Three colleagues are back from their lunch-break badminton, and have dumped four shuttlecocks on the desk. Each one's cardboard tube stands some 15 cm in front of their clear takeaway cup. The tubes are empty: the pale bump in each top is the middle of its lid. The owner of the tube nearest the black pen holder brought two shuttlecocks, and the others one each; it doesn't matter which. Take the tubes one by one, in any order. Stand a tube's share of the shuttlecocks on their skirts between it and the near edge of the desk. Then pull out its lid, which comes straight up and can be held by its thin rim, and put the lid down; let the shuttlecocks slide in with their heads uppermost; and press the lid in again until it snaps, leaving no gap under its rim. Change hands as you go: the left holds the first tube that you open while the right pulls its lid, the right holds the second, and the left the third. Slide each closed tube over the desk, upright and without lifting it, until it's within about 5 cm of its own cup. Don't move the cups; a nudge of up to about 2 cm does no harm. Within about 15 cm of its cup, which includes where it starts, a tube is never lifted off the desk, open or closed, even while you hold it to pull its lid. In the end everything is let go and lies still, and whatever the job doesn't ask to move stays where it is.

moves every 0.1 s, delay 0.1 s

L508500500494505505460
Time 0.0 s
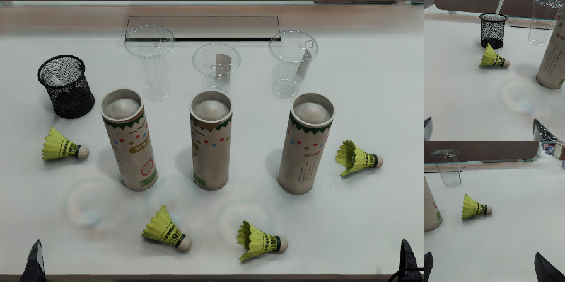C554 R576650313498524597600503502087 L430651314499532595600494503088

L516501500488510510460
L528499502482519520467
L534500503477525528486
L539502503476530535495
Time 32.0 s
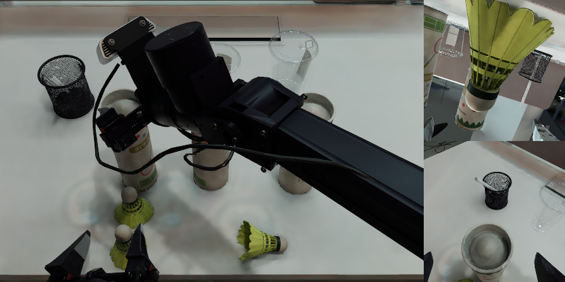C554 R469617353438554557568499574087 L457652325507512599408540502087

L494494524489504437500
L494493523486506436500
L494493523484508436500
L496494522481510438500
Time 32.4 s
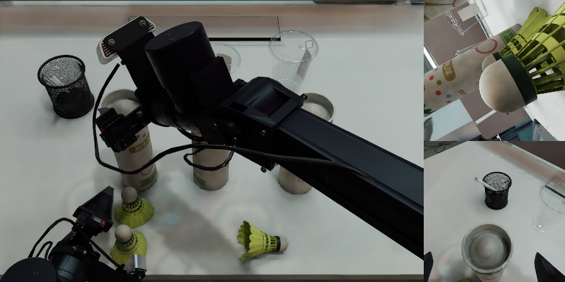C554 R469617353438554557568499574087 L451653335519515597462592493087

L497493521478512439500
L497493519474515441500
L498494518470517442500
L500494517466520446500
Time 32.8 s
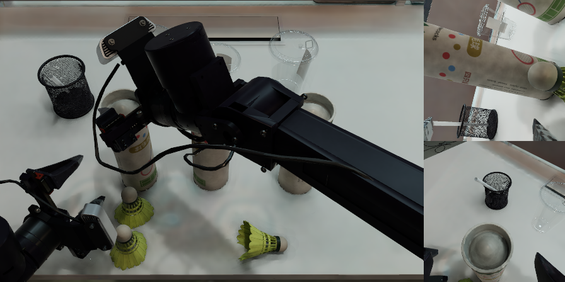C554 R469617353438554557568499574087 L450653343539516591524593473087

L502495515463522448500
L505496514460525454500
L506497513459526458500
L509497510466522469500
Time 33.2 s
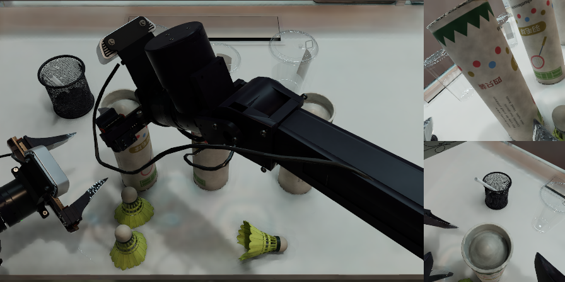C554 R469617353438554557568499574087 L452651350573515567558537428087

L511498506473518479500
L508498502486511489500
L504500499493506495500
L502499497497503498500
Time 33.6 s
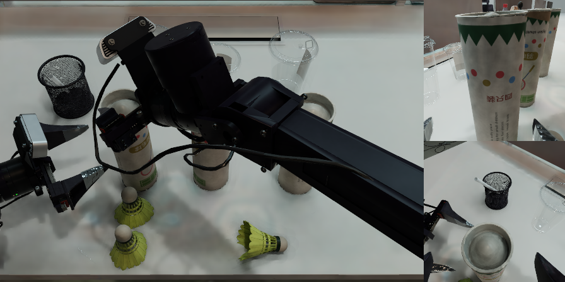C554 R469617353438554557568499574087 L454650352586511549549502413087

L501498498
L501499498
L502499498
L501499499
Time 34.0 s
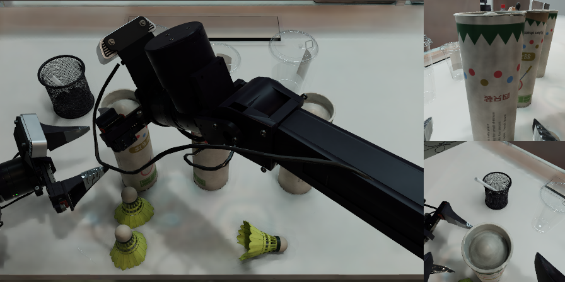C554 R469617353438554557568499574087 L454650352587511548548500412087

hold
hold
hold
hold
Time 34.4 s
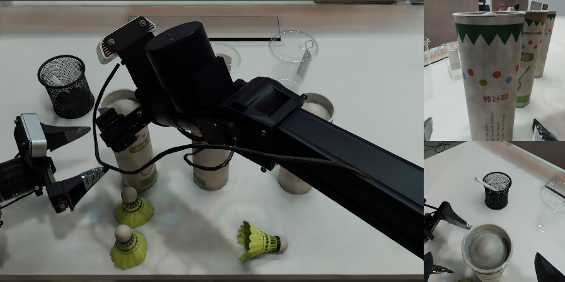C554 R469617353438554557568499574087 L455650352588511547547499412087

L510499504
L519500507
L527501512
L529503514
L526502514
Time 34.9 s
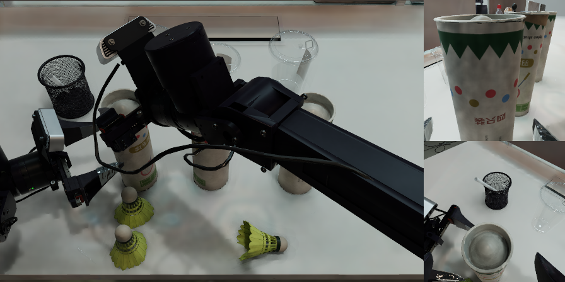C554 R469617353438554557568499574087 L462649354588511545546500411087

L522502512
L511502508
L503502505
L498501503
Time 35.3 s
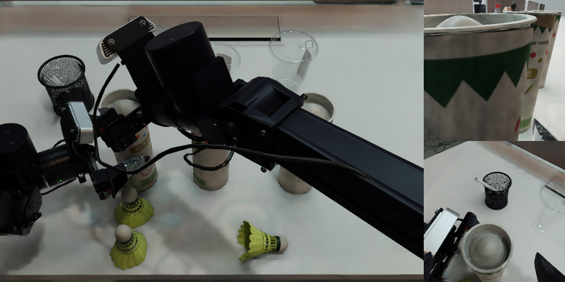C554 R469617353438554557568499574087 L470650357589511545545499411087

L499501502
L499501502
L499501502
L499501501
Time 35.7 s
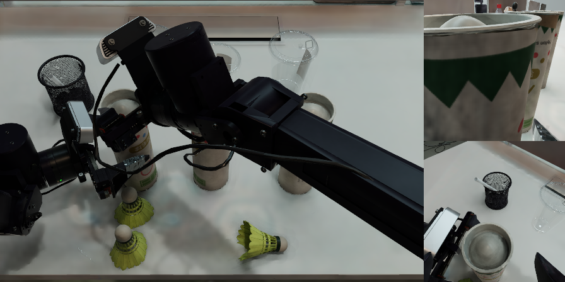C554 R469617353438554557568499574087 L470650357588511545546499411087

hold
R497509504 L500500501501499500460
R493518508 L500501501500499500460
R488528512 L500501500500500500460
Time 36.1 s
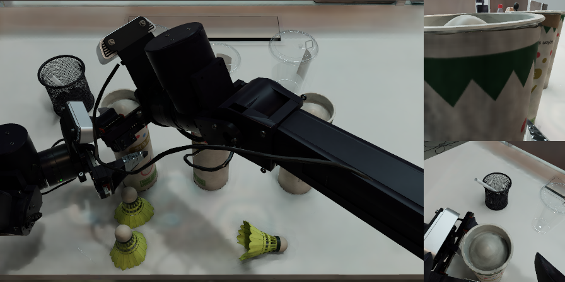C554 R469617353438553558568499574087 L470650358588511547547500412070

R486535515 L500501499500500500460
R488528514 L500501499500500500460
R490518512 L500501500500500500460
R493505507
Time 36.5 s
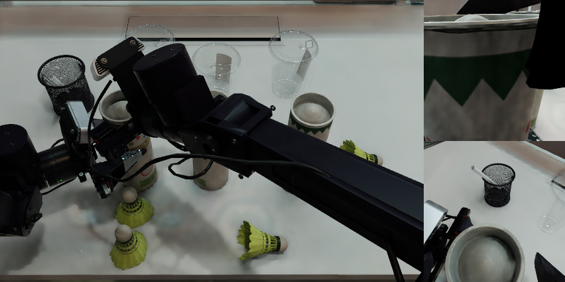C554 R465628357439555557568499574087 L470650358588511547547501412065

R496500504
R499501502
R499502502
R499503502
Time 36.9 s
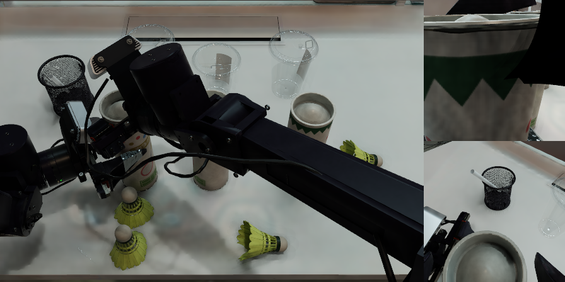C554 R463628358438554557568499574087 L470650358588511547547500412065

R499503501
R500502501
hold
hold
hold
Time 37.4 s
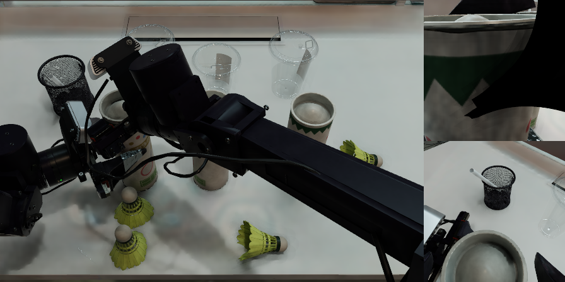C554 R463629359438554557568499574087 L470650358588511547547500412066

hold
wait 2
R500501500500500500473
R501501501500500500473 L500501499
R500500501500500500484 L500502499
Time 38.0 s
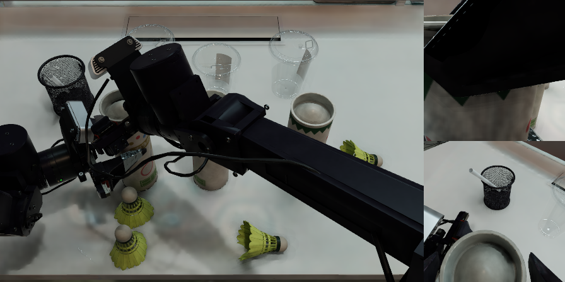C554 R463629359438554557568499574071 L470650358588511547547500412066

R500500500500500500495 L500502499
R500499500500500500495 L500502499
R500497500500500500495 L500502499
R501496500500500500505
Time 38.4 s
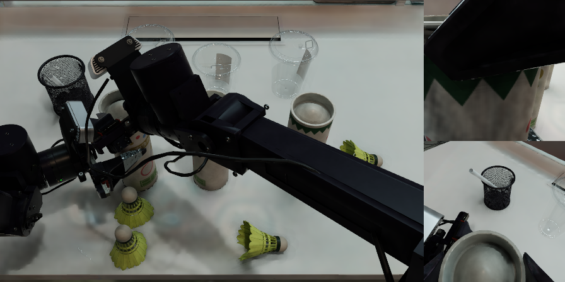C554 R463629359438554557568499574066 L470650358588510547547500412066

R501494500
R500494500 L500501500
R500493500 L500500500
R500494501
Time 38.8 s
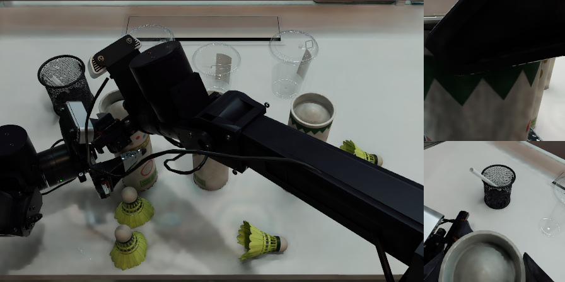C554 R463629358438555557567499574066 L470650358588510547547500412066

R500494501
R500494501
R500494501
R499495501
R500496500
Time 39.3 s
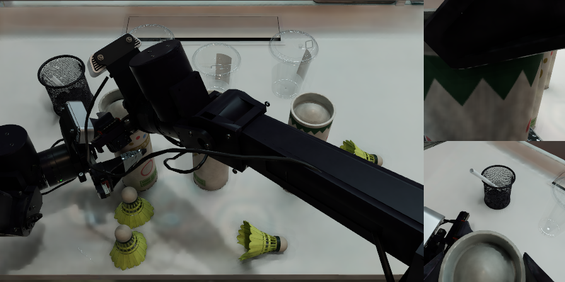C554 R463628359438554557567499574066 L470650358588510547547500412066

hold
hold
hold
R500495499
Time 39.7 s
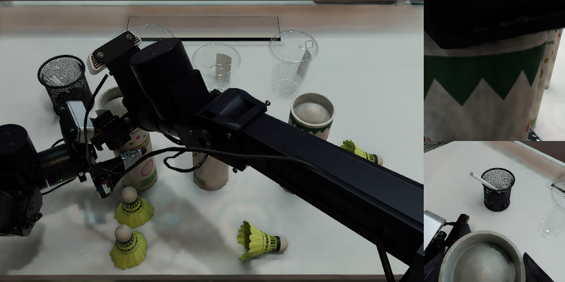C554 R463627359438554557567499574066 L470650358588511547547500412066

R500490499
R501482498
R502478497
R513482479499499499500
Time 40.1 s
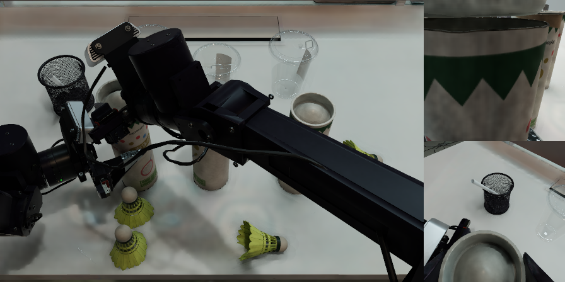C554 R463622359438553558567499574066 L470650358588511547547500412066

R523489462499497498500
R527509453500497499500
R527528453502497500500
R522551466
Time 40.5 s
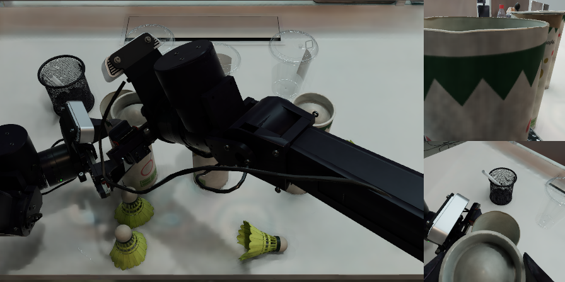C554 R472621345436554556565499576066 L470650358588511547547500412066

R517560479501500500500
R513564490500502500500
R511565494
R509565497
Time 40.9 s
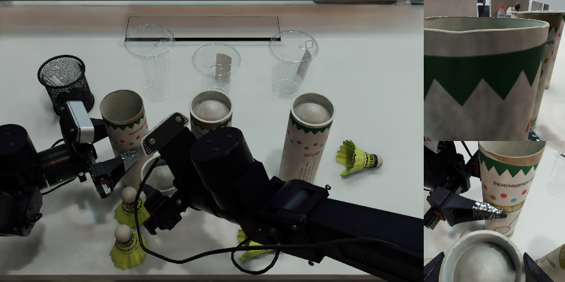C554 R479644336436555555564498577066 L470650358588511547547500412066

R509569497499501500500
R507556499
R504543500
R500528500
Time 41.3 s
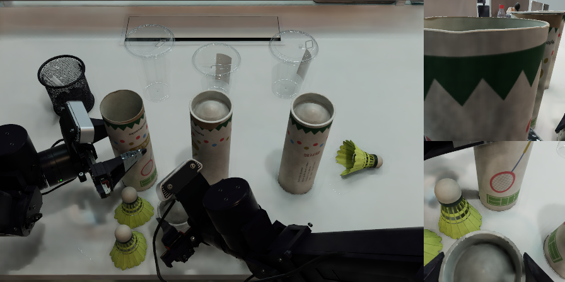C554 R483667335437555555565498576066 L470650358588511547547500412066

R500522499
R500512499
R501508499
R501506499
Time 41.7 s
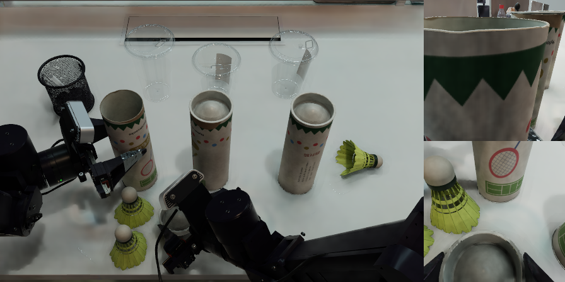C554 R483672335437554556565499576066 L470650358588511547547500412066

R501507498
R501507498
R501507498
R501506498
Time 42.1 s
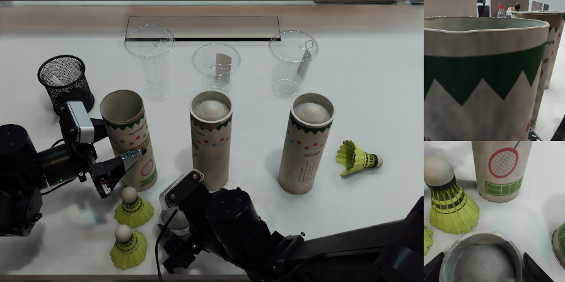C554 R483673335437554556565499576066 L470650358588511547547500412066

R501504499
R501503499
R500502499
hold
